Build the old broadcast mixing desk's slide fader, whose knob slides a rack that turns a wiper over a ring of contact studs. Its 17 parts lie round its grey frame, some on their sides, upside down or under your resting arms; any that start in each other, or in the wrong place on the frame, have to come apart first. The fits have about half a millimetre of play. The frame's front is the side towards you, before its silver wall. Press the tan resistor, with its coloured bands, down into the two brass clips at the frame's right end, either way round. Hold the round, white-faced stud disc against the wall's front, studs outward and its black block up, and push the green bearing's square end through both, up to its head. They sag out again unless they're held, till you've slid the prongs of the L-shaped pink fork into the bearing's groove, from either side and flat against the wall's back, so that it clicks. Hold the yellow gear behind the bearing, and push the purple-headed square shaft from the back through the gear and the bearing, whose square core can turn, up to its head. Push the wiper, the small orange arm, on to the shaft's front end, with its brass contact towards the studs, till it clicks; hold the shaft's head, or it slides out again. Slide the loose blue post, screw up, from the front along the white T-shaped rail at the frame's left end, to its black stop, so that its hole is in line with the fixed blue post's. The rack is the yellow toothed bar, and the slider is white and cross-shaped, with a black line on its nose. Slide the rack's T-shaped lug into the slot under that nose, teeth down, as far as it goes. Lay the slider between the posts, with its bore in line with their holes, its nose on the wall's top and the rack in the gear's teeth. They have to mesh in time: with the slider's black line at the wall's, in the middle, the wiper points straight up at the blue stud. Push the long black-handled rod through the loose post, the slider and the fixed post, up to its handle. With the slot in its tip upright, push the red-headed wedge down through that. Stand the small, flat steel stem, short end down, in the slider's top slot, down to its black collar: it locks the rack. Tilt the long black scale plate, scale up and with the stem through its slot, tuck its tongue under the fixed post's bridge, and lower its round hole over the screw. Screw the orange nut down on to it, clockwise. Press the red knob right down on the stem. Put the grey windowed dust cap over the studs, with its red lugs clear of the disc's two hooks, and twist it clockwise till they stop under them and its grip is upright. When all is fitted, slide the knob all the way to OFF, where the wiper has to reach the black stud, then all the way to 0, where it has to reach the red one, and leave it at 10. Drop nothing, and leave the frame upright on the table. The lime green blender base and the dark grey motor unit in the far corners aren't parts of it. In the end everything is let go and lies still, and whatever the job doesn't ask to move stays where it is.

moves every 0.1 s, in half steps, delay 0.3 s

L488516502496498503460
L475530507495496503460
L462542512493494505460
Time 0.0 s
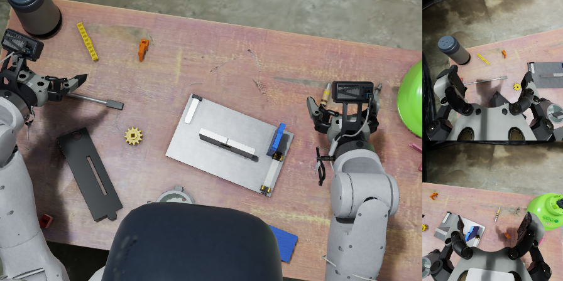C581 R566763317501548588600502498121e560758193 L423761337535558574591497459121e420754218

L453550511491492508460
L463542509493494505460
L463542509493494505464e477496507
L456548513491492506480e476494511
L453556511489492506492
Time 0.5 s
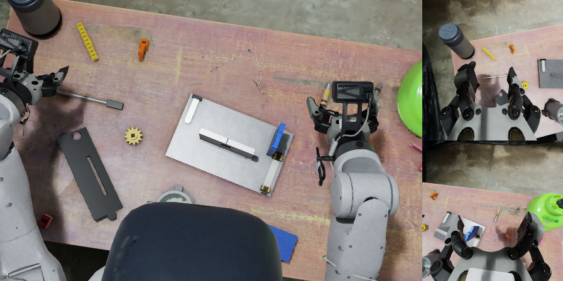C581 R566763317501548588600502498121e560758193 L415772339528564571593498464048e417753220

L473532509495496503500
L473532509495496505500
L462544512491494508500
L453554511489492506500
L473530509495496503500
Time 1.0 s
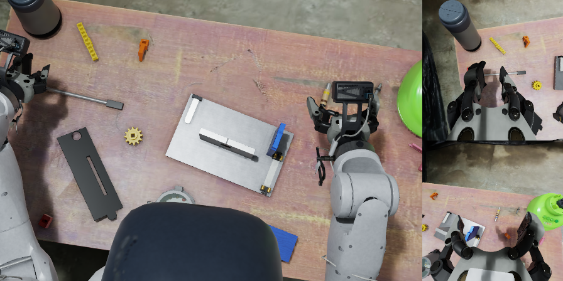C581 R566763317501548588600502498121e560758193 L405783341521570568595501469028e413752223

L473532507495496503500
L462544512493494505500
L451554512489492508500
L473530509495494505500
L473530509495494503500
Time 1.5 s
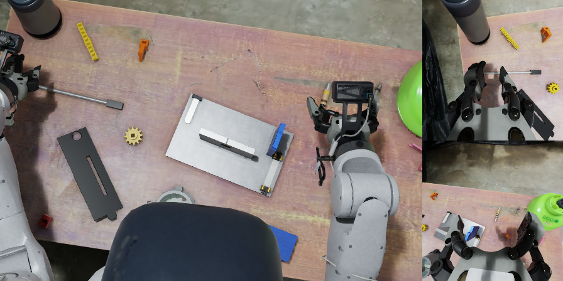C581 R566763317501548588600502498121e560758193 L395795343514576563597503474028e411751227

L462544512491494506500
L458548512491494506500
L476528511495496503500
L479524506495496503500
L477522509497496505500
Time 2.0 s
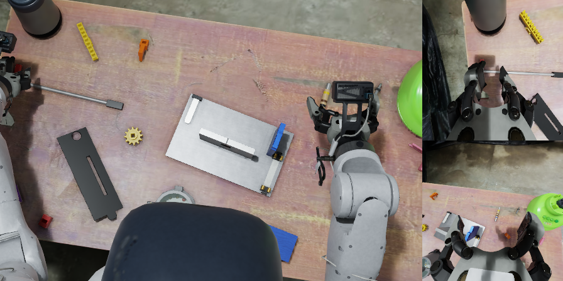C581 R566763317501548588600502498121e560758193 L386806346507581558598507480028e408749232

L479522506497496505500
L485518505496498503500
L487514505
L489508504498498502500
L491506504
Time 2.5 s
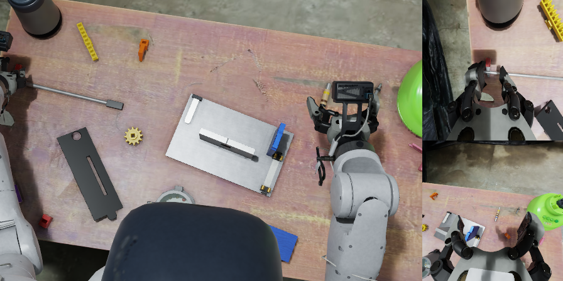C581 R566763317501548588600502498121e560758193 L381813347503583555598509482028e406747237

L493506505
L491508504498498500500
L491510504
L491506504498498502500
L495502503
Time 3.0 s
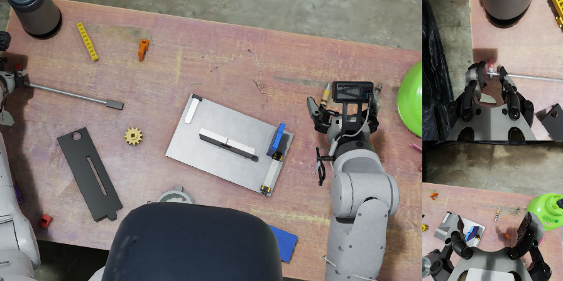C581 R566763317501548588600502498121e560758193 L379815348501584554598509483028e405746239

hold
hold
hold
hold
L498512509
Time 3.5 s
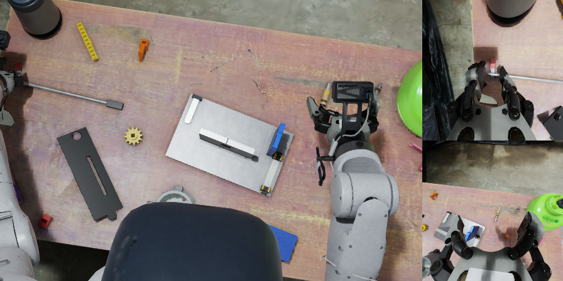C581 R566763317501548588600502498121e560758193 L378816348500584554598510484028e405746241

L497524517
L500518512
L500514510
L500514510
L500514508
L500510508
L499508506
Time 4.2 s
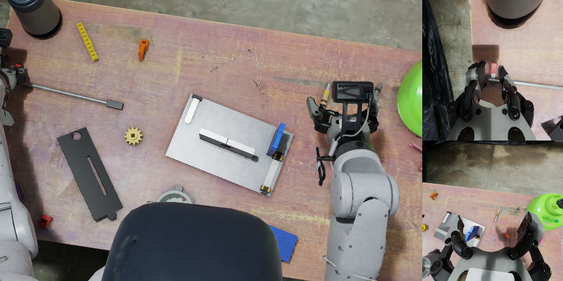C581 R566763317501548588600502498121e560758193 L377821351500584553598510484028e405744245

L500510508
L500510508
L500510508
L499506504
hold
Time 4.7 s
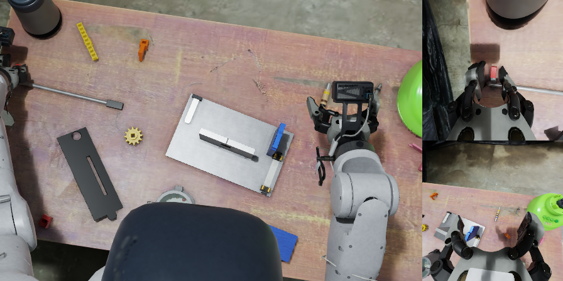C581 R566763317501548588600502498121e560758193 L377824353500585553598510484028e405742248

hold
L500500502500500500473
L500500502500500500473
L500500500500500500485
L500500500500500500488
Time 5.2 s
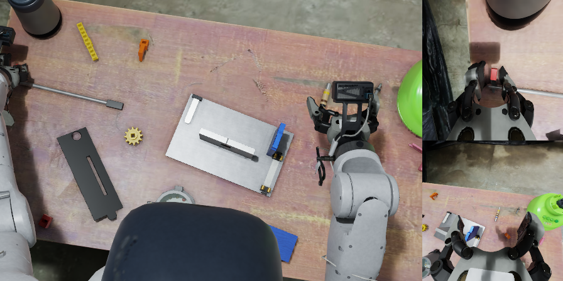C581 R566763317501548588600502498121e560758193 L377825353500585553598510484016e405741250

L500500500500500500488
L500500500500500500488
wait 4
L501498506
L503498514
L503498518
L502498518
L500500512
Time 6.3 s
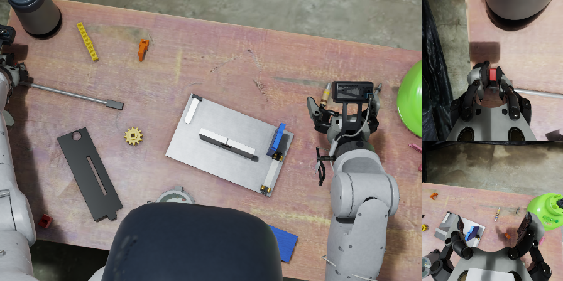C581 R566763317501548588600502498121e560758193 L377825355500585553598510484013e405740251

L502498510
L502500512
L502498512
L502498512
L500500512
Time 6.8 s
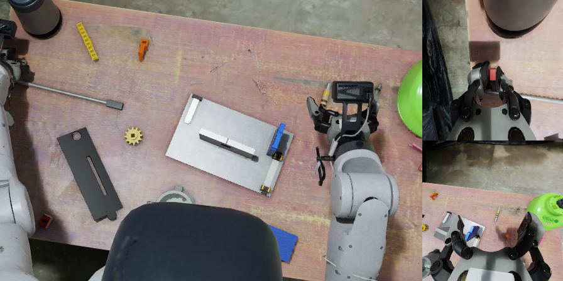C581 R566763317501548588600502498121e560758193 L378825358500585553598510484013e405738255

L500498510
L501498504
hold
hold
hold
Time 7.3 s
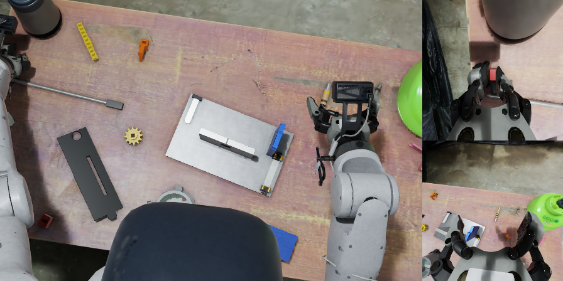C581 R566763317501548588600502498121e560758193 L378824360500585553598510484013e405736258

hold
R502516502494502501460 L501482496
R503532505488504502460 L503460495
R504552509480508502460 L510460480504502497490
R504564511476510503460 L517470462503504495490
R503564514476508505460 L521488439501506496490
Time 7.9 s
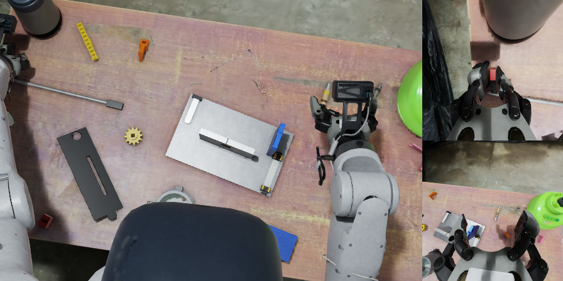C581 R567766317502552585600502496089e559758195 L378820360500585553598510484013e405738254

R503560514478508504471 L524492434503508495490
R503552514480508502487 L524500436501506494490
R500550512480506502500 L522506437501506494490
R502550512482506503500 L524508434503508493490
R504552511482508503500 L525514428503508493490
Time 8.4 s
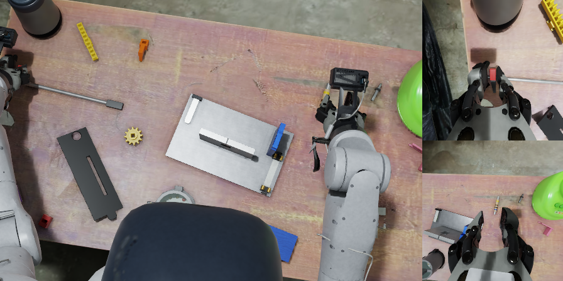C581 R568781318507568573599503488036e558758202 L383816348506584554598506480013e406746239

R502536508486506503500 L517510450501504496490
R500542510484506503500 L517514452501504496490
R504560511476508503500e507490546 L522514445503506493490
R502552510480506502500e510490541 L518518446499506496490
R504546511482506502500 L511512463500504498490
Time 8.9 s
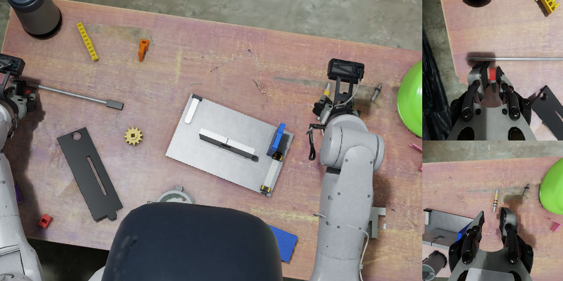C581 R570794320510579560598502480034e558757212 L390817333514582556597502474013e408751223

R506552511480508502500 L510504478
R504548509482508503500 L508506480502502498490
R500526508490504502500 L504504489
R499520506490502502500 L501502494
R499524506490504502500
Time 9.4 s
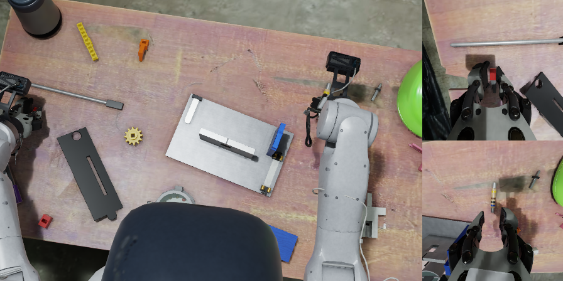C581 R570807321512589545597501474034e558755221 L393820324517581556596500471013e409751215

R499522506490504502500
R499518504492502502500
R501514504
R501510504496502501500
R499510504
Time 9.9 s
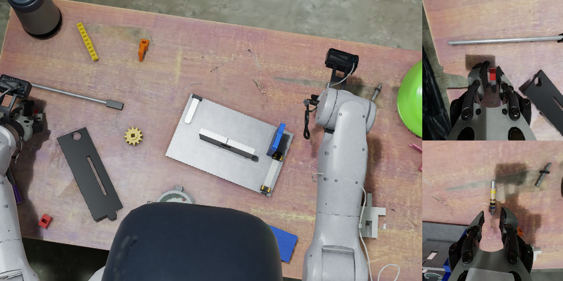C581 R571813322511593536596500471034e558753227 L393821323518581556596499470013e409751213

R499508504496502501500
R500512502494502499500
R501510504
R496504503
Le489496498
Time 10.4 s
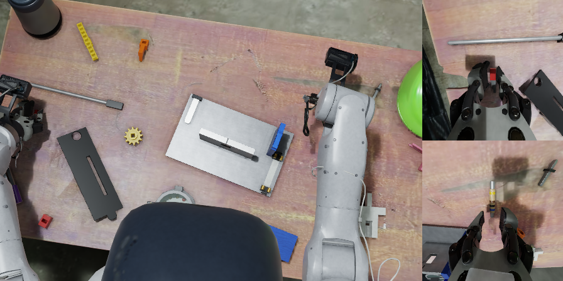C581 R571816322512594532595498469034e558752230 L394821323518581556596499470013e409751213

Re509498502 Le489496498
Re511498502
R505498503
R505498503
hold
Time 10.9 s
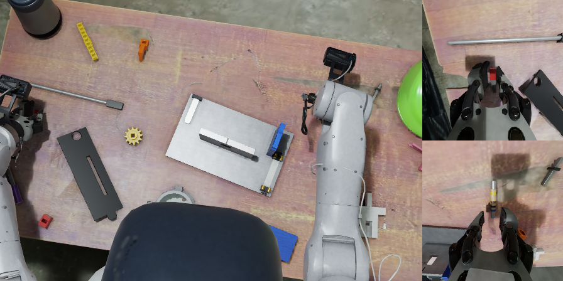C581 R570817322512594531595499469034e558751231 L394821323518581556595499470013e408751213

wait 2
L500506500
L500510500
L498514498
L498512500498502502490
L500512502
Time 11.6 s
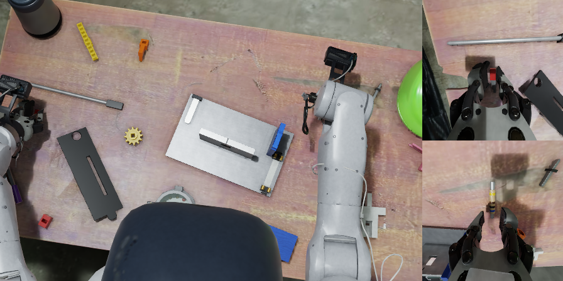C581 R571817323512594532595498469034e559751231 L394822323518581556596499470013e408751213

L501508504
L500506502
hold
hold
hold
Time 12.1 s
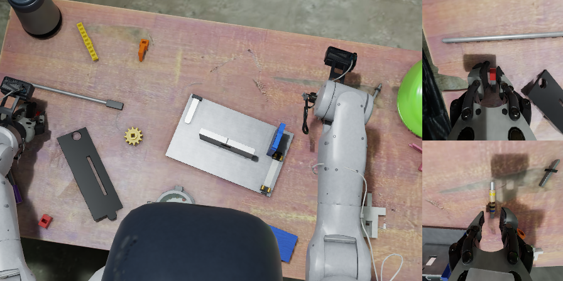C581 R571817323512594532595498469034e559751231 L394824322518581555595500470013e407751214

hold
hold
hold
L500500500500500500514
L500500500500500500508
L500500500500500500505
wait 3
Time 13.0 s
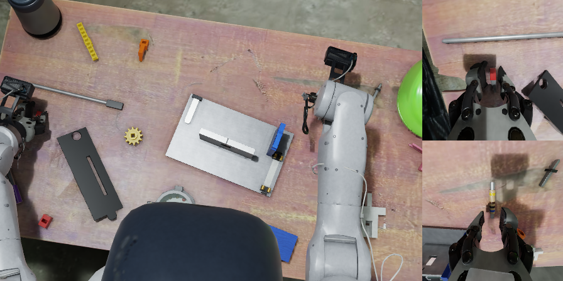C581 R571817323512594532595498469034e559751231 L394824323518581555595500470021e407751214

L496488493
L495476485
L493470477
L493468475
L494474479
L495480483
L498490490
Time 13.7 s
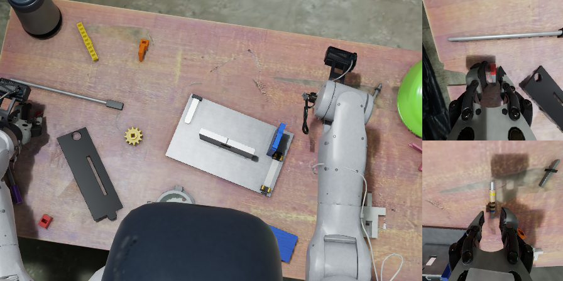C581 R571817323512594532595498469034e559751231 L393819320518581555595500470021e407751211

L499498496
hold
hold
hold
hold
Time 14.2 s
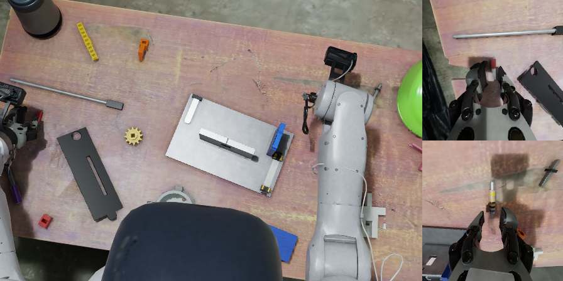C581 R571817323512594532595498469034e559751231 L392816317518581555595500470021e407750208

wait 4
R501516504
R501528506
R498524502
R496518503
R497518507
R497518505
R497514505
R496508503
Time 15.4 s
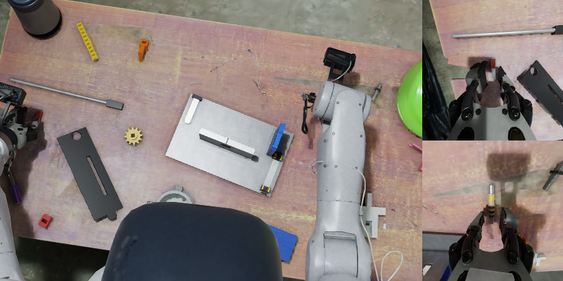C581 R572822324513594532595498469034e559750232 L392816317518581555595500470021e407750207

R498508502
R499512504
R498514502
R496508501
R496502501
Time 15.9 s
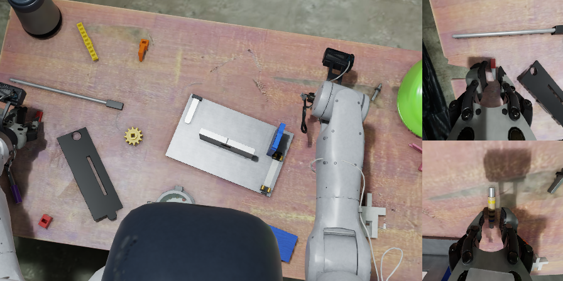C581 R572826325513594532595498469034e559749234 L392816317518581555595500470021e407750207

R496500503
R496500503500502502467
R498500500500502502467
R498500500500500500481
R498500500500500500487
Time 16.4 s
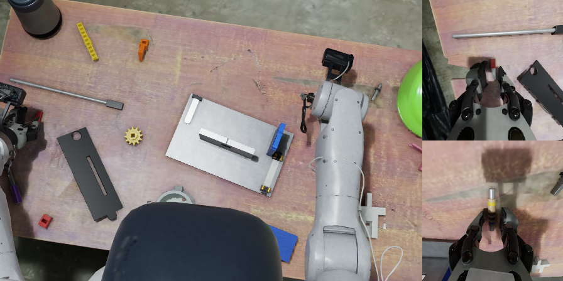C581 R572827325512594531595498469020e558749235 L392816317518581555595500470021e407750207

R498500500500500500487
R498500500500500500487
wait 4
R500480498 L512494489500508500522
R497460496 L524488479502516498522
R488460478507500505490 L539482468502524498514
R479472453514502507490 L550478462502530498500
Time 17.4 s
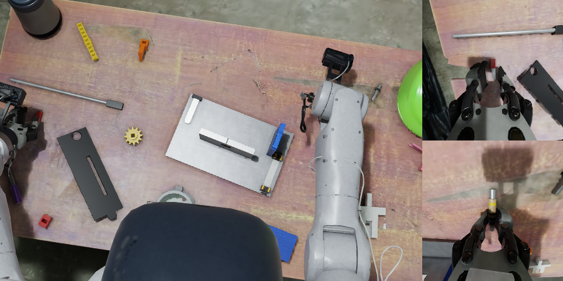C581 R571826325512594531595498469014e558750234 L392816317519581555595500468024e407750207

R487494456507502505490 L532488475502520498500e462478473
R482498452505502505490 L524494477500516500500e452474475
R475490444512502508490 L532494467500524500500
R469494435512502510490 L542492467502526498500
R468496431508502511490 L539496468502522498500
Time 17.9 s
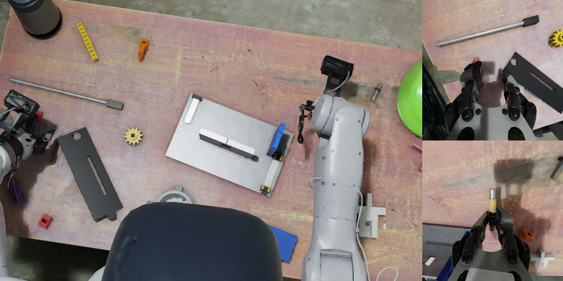C581 R567818318508592539595505468014e557755221 L402811309532580551586498450042e401746200

R466490433506502511490 L539498468502524498500e448464484
R466490431506502511490 L538500466500524498500e435456488
R464490432506502511490e494502420 L537504462498526500500
R464492430504502511490e497496421 L542504465502526498500
R468492431502500510490 L540502468502526498500e460468502
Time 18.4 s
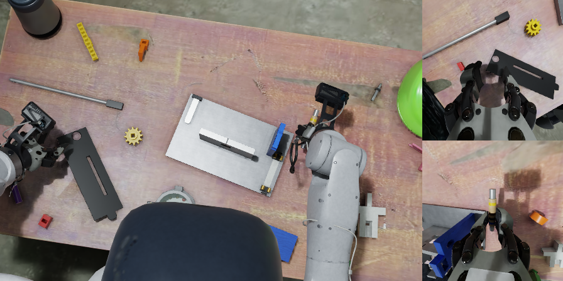C581 R558815303500588547593517467014e553759201 L413809301545578544573497431042e392740196

R459496437500500510490 L540502466502524498500e448460506
R452498442498502511490 L539504462500526500500
R446500445498500511490 L538506464500526498500
R442506456498498509490 L546502462501530496500e465472519
R440514465495498507490 L553504457502532498500e458466527
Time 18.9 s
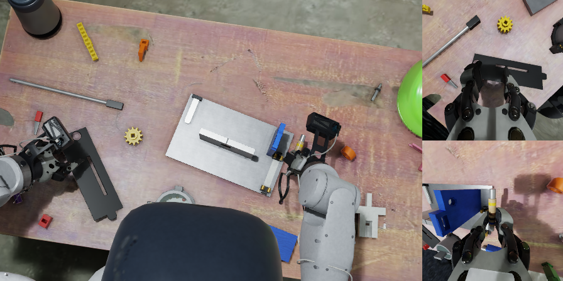C581 R548813288493587549590526466014e550758185 L425810292556576534555497417042e383732196

R461510479 L534508467500522500500
R484514489e506498491 L537508468502522498500
R495522497e511498494 L547510460504532497500e474480534
R499520494 L535506473502522498500e467472539
R499510494 L531510471500524500500
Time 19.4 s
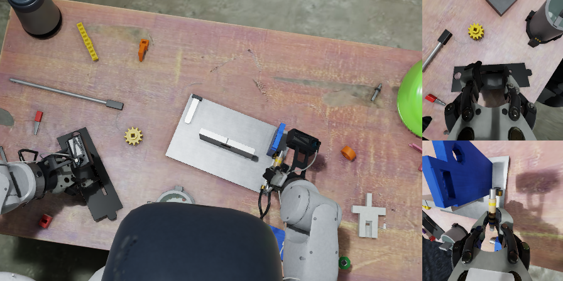C581 R537815281488587547589530466014e546756179 L435810283564574522536496407042e377728199

L548512462502532498500
R499502496 L536508475502522498500e487488535
L532508477502520498500e483486540
L535510469502526500500
L537508470502522498500
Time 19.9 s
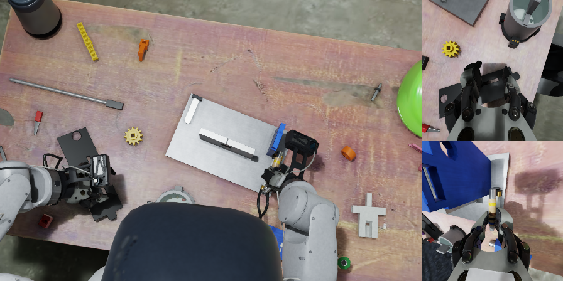C581 R537818281488587547589530466014e547756178 L447812273570571506511497401042e373725207

L531506480502518498500e494496534
L525506483502516498500e491490538
L518506486502514500500
L514506489502510500500
L513502491502508498500
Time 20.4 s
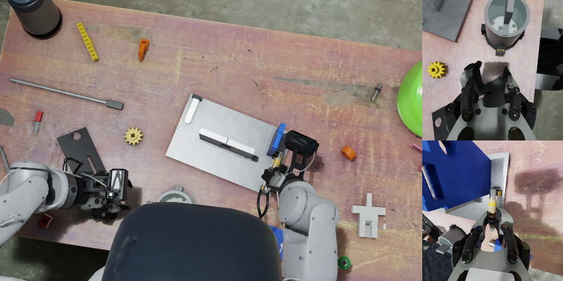C581 R537818281488588547589530466014e547756178 L455814266571570495494498400042e372724214

L509502494e493490526
L507502495500506500500e492486530
L505504493500508502500
L509504494500508500500
L509504494500506500500
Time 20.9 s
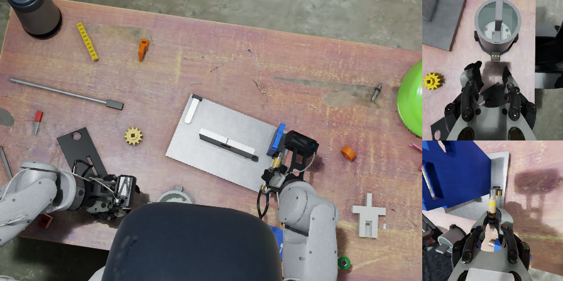C581 R537818280488588547589530466014e547756178 L458815263571569490487499401042e371724219

L506502499e497494515
Re510500498 Le494490513
Re510500498
hold
R503498504
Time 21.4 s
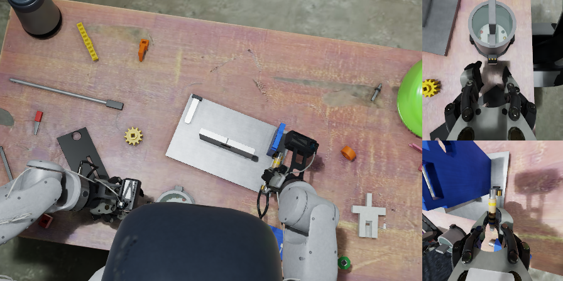C581 R536818280488588546589530466014e547756178 L460815262571570486482499402042e371723222

R503498504
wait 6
R500508500
R500514500
R500518498
R498516498
R497512496
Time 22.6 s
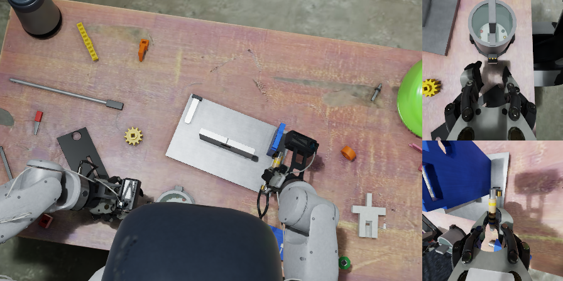C581 R537819281488587547589530467014e548756178 L460815262570570487482499402042e371723223

R496508493
R496508493495500503490
R496512493491500506490
R500512498491500504490
R500514498490500502490
